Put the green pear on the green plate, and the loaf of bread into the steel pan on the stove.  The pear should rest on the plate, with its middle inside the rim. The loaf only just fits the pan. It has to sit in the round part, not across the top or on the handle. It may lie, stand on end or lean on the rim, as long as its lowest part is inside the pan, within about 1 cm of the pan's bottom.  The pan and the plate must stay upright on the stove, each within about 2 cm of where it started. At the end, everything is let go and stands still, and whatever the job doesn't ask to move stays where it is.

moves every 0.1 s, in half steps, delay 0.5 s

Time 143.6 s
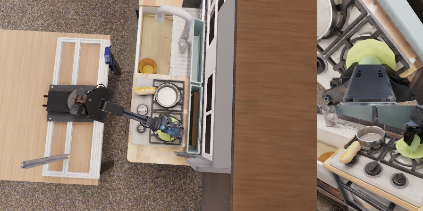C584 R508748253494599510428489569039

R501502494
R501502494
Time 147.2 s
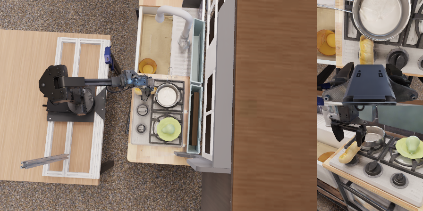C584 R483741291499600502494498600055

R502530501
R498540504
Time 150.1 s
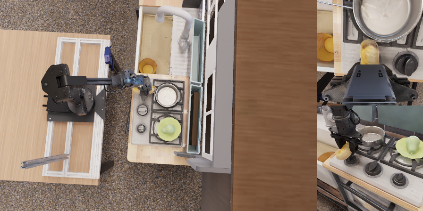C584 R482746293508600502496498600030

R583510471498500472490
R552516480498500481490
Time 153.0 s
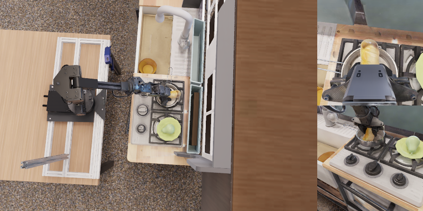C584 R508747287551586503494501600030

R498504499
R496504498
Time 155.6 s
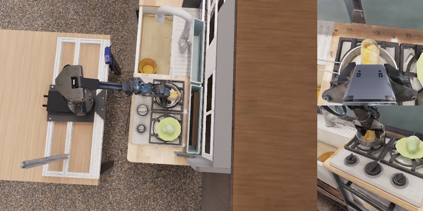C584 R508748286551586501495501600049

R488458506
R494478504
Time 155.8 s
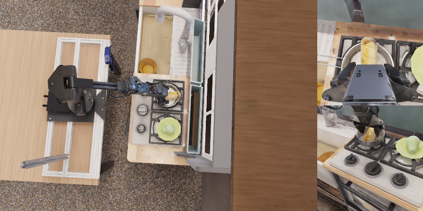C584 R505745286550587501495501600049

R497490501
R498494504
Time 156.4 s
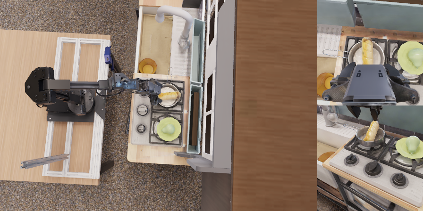C584 R498728285551586500497502600049

R496498503
R497498501
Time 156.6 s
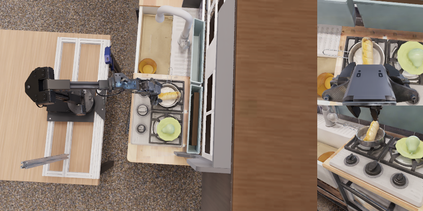C584 R498728285551586500497502600049

R499496502
R498496504
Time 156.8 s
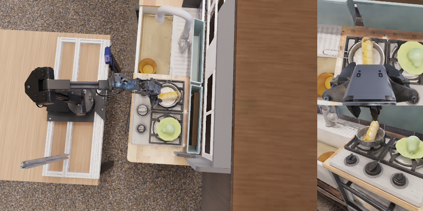C584 R498728285551586500497502600049

R499496502
R497496501
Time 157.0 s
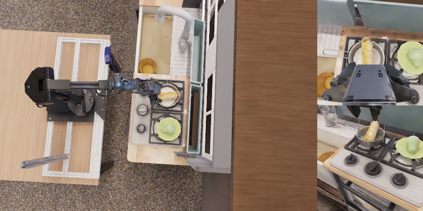C584 R498728285551586500497502600049

R499496502
R498496504
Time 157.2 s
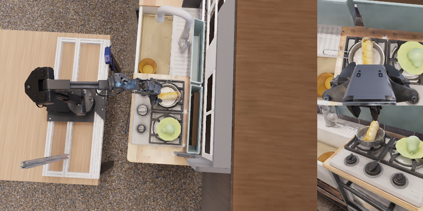C584 R498728285551586500497502600049

R499496502
R499496502
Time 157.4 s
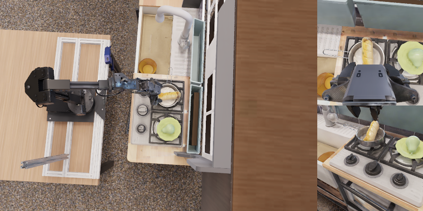C584 R498728285551586500497502600049

R498496504
hold
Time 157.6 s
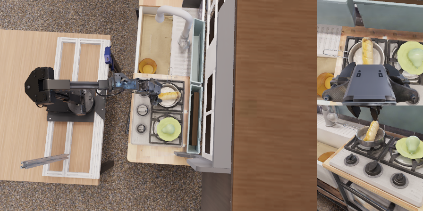C584 R498728285551586500497502600049

R499496502
R499496502
R499496502
R499496502
R499496502
done
